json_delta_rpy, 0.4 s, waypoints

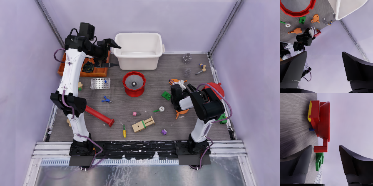R 313 -387 75, 49 -85 -19, 3 -20 98, 68. L 407 119 343, 37 -55 -75, 86 -9 50, 86. Camera -171 7 968, 49 -1 -87, -1 -100 0

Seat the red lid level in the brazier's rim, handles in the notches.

{"right": {"position": {"x": 2.3, "y": -25.5, "z": -6.6}, "rotation": {"roll": -1.7, "pitch": 1.4, "yaw": -2.0}}, "left": {"position": {"x": -1.1, "y": -0.5, "z": -1.6}, "rotation": {"roll": 0.2, "pitch": 0.2, "yaw": -0.1}}}
